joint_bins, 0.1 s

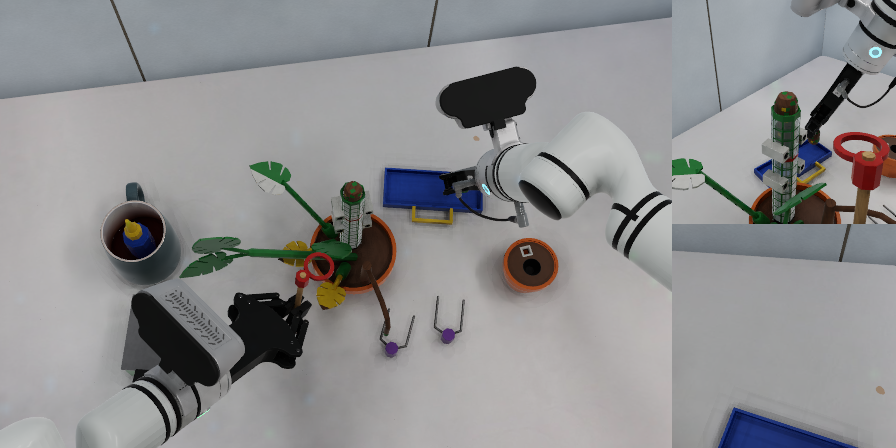R joints 56 95 -133 -52 57 51 30, 509 -183 65, 40 8 -91, 16 -99 -1, 18. L joints -18 -82 144 115 -13 -26 -34, 340 35 165, 53 -63 -57, -76 -65 1, 5. Camera 102 23 1030, 35 -4 -94, -11 -99 0

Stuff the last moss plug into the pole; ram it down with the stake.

135 124 128 115 129 142 134 0 128 128 128 128 128 128 128 0
